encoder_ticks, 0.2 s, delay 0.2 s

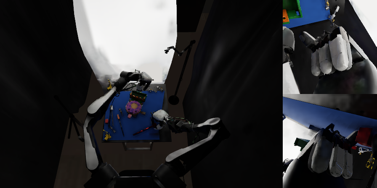R joints -54 -52 49 4 35 -51, 331 -120 14, -35 74 -57, -91 -42 2, 18, tips 47 96 65, 49 51 71, 27 75 4, 40 74 -11, 54 71 -26. L joints -5 -104 115 -21 45 89, 541 -37 166, -57 -27 -78, 62 -76 -19, 15, tips 31 -95 70, 28 -56 72, 13 -73 13, 26 -76 -3, 41 -77 -15. Camera -139 -24 1206, 53 0 -85, 0 -100 0
1432,1461,2602,2094,2448,1464,18,47,96,65,49,51,71,27,75,4,40,74,-11,54,71,-26,1994,863,3359,1805,2563,3066,15,31,-95,70,28,-56,72,13,-73,13,26,-76,-3,41,-77,-15

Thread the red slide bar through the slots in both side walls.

1486,1529,2550,2071,2399,1490,0,47,96,65,49,51,71,27,75,4,40,74,-11,54,71,-26,1994,863,3359,1805,2563,3066,20,31,-95,69,28,-56,72,13,-73,13,26,-76,-3,41,-77,-15
